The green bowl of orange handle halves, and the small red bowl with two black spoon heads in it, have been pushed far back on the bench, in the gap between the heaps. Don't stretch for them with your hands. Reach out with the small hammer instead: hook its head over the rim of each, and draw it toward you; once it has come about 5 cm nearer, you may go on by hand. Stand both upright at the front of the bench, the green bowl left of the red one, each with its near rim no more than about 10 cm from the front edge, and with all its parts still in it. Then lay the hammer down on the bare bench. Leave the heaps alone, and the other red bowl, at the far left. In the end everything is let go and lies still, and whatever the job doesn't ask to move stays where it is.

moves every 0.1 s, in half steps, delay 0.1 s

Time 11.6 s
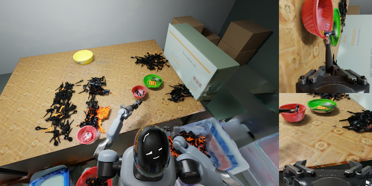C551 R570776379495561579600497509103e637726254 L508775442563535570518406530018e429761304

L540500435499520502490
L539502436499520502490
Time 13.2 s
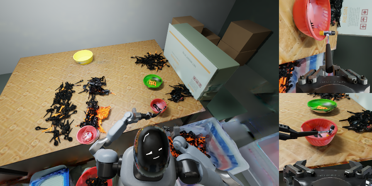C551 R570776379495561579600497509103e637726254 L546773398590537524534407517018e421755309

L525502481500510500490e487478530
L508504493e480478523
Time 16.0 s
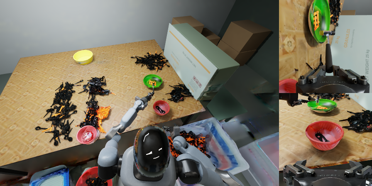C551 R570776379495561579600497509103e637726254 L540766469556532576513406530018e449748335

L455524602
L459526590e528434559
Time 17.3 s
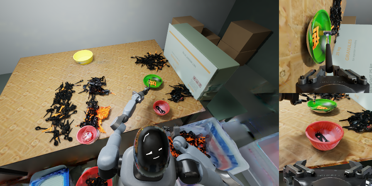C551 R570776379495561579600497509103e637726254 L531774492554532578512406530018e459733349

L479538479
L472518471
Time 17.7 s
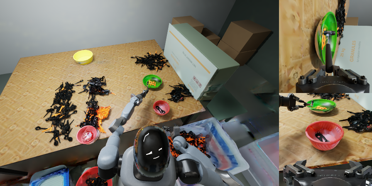C551 R570776379495561579600497509103e637726254 L526781488553533578513406531018e453738345

L470492434e415534453
L464494422500504503490
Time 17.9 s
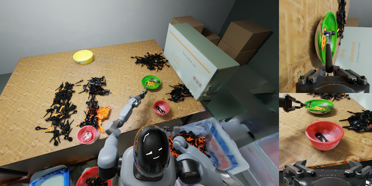C551 R570776379495561579600497509103e637726254 L522781483553533578512406532018e445741341

L463494414
L463488414
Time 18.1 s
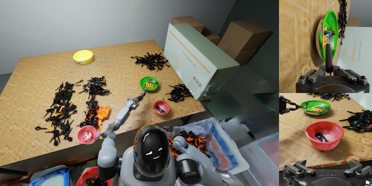C551 R570776379495561579600497509103e637726254 L517781475553534578514406532018e436745335

L466488413501504498490
L467490412
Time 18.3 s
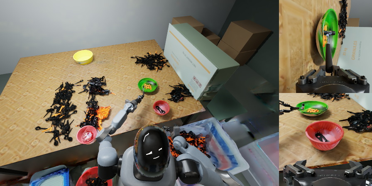C551 R570776379495561579600497509103e637726254 L512781466553534577514406532018e428747328

L467490412e445524423
L468492410498502499490e451520420
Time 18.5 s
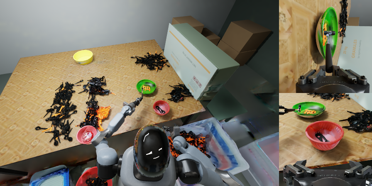C551 R570776379495561579600497509103e637726254 L508781458554534577514406532018e421749321

L471492410
L468492410
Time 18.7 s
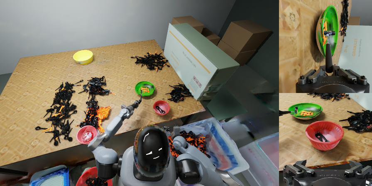C551 R570776379495561579600497509103e637726254 L504781449554535577514406532018e416751313

L473492407500502500490
L476492406
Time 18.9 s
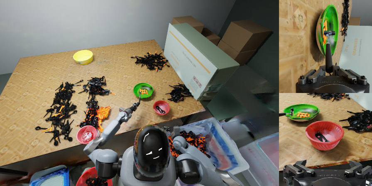C551 R570776379495561579600497509103e637726254 L500780440554535576514407533018e410750305

L479492406500504500490
L482492405e462490421
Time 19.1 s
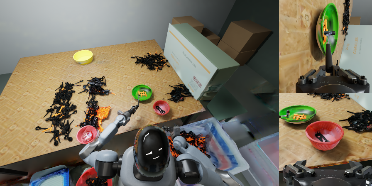C551 R570776379495561579600497509103e637726254 L498780431555535576515407533018e405749298

L483494407e466488419
L486496403
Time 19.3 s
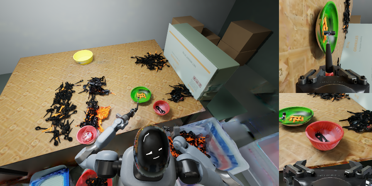C551 R570776379495561579600497509103e637726254 L495780422555535576515407533018e400747290

L486496403499502502490
L490494404
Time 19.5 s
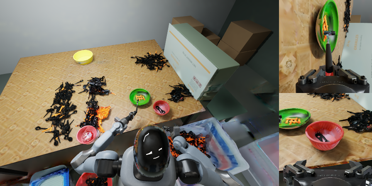C551 R570776379495561579600497509103e637726254 L493780412555536575515407533018e396745283

L494492402
L497494402498502499490e471462430
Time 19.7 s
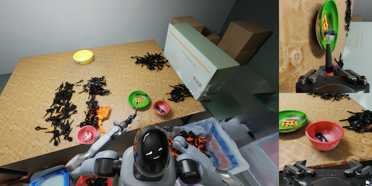C551 R570776379495561579600497509103e637726254 L492779403555536575516407533018e392740277

L500496402e475460431
L498496403498502499490
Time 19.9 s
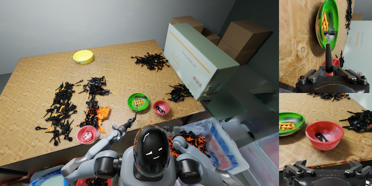C551 R570776379495561579600497509103e637726254 L491779393556536575516407534018e389736270

L501496403
L506496404499504502490
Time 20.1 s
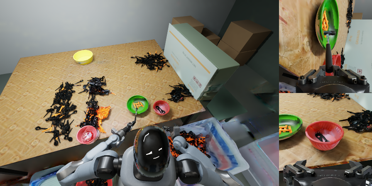C551 R570776379495561579600497509103e637726254 L491779383556537574516407534018e386731264

L509496406
L507496412e486454456
